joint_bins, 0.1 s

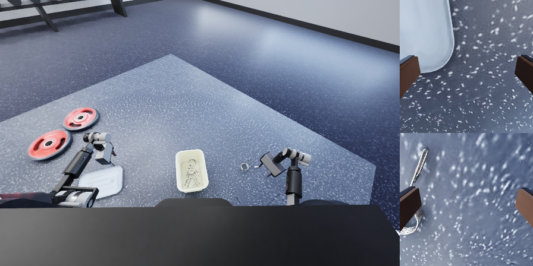R joints 108 -90 -63 -72 -8 88 36, 477 -499 92, 0 0 -100, -89 -47 0, 74. L joints -104 -82 94 -68 -9 82 -100, 561 589 90, 0 0 -100, 98 17 0, 74. Torso joints 173. Base. Camera 136 -1 1028, 58 -3 -81, -1 -100 3

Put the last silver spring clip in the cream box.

128 128 128 128 128 128 128 255 128 128 128 128 128 128 128 255 128 129 132 130
